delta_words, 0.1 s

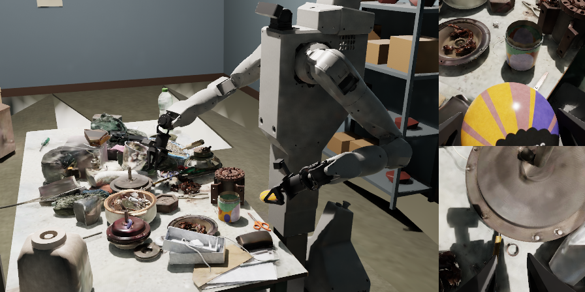R -294 817 1969, -29 85 -43, -83 0 56, 28. L 189 750 1545, -70 57 43, 53 -1 85, 87. Camera 912, 0 34 94, 100 0 0

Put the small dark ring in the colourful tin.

R left 6 down 16 away 1 tipaway 0 open 1 L close 41
